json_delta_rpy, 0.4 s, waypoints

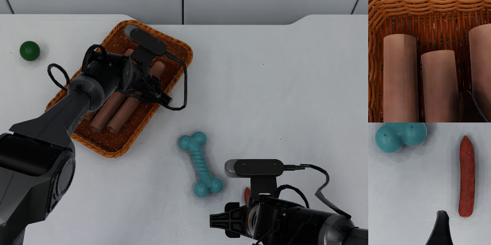R 241 -84 91, 33 -1 -94, 0 -100 1, 57. L 540 114 36, 44 -18 -88, -54 -84 -9, 33. Camera -7 38 931, 46 0 -89, -1 -100 0

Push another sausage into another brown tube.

{"right": {"position": {"x": 0.0, "y": -4.0, "z": 0.0}, "rotation": {"roll": -0.8, "pitch": 0.0, "yaw": -0.4}, "grip": 0.59}, "left": {"position": {"x": -29.7, "y": 42.2, "z": 56.0}, "rotation": {"roll": -1.9, "pitch": -3.3, "yaw": -0.4}, "grip": 0.32}}
